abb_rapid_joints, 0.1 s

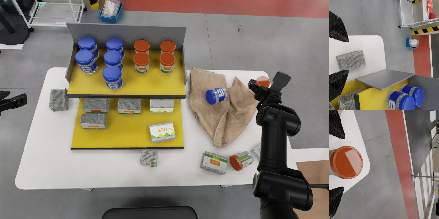R joints -40 -22 -7 -48 -18 26 -6, 687 -555 76, 78 -37 -50, -43 -90 -1, 87. L joints -14 103 -27 -108 100 22 5, 513 472 237, 72 -9 -69, -13 -99 -1, 55. Camera 149 -2 866, 44 -6 -89, -2 -100 6
T_ROB_R: MoveAbsJ [-40.0,-22.0,-7.5,-47.9,-17.7,25.5,-6.4], vmax, fine, tool0;
T_ROB_R: g_MoveTo 86.7;
T_ROB_L: MoveAbsJ [-14.4,102.8,-27.1,-107.5,100.1,22.1,4.9], vmax, fine, tool0;
T_ROB_L: g_MoveTo 54.8;

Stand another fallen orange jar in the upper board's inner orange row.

T_ROB_R: MoveAbsJ [-43.6,-22.1,-6.4,-41.0,-16.6,22.1,-5.2], vmax, fine, tool0;
T_ROB_R: g_MoveTo 87.7;
